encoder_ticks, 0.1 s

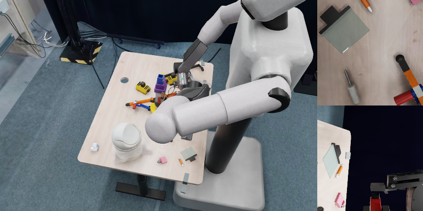R joints 28 42 -81 -70 -96 -38 -57, 210 -18 129, -25 95 -18, -8 17 98, 14. L joints -79 24 126 -117 101 -47 -22, 207 26 128, 5 -20 -98, 100 1 5, 33. Camera 214 696 1121, 11 -59 -80, -98 -19 0
2368,2529,1124,1249,960,1614,1403,14,1148,2326,3483,715,3193,1508,1801,33

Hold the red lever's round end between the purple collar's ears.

2365,2536,1125,1251,971,1608,1397,0,1148,2327,3484,714,3194,1511,1801,34
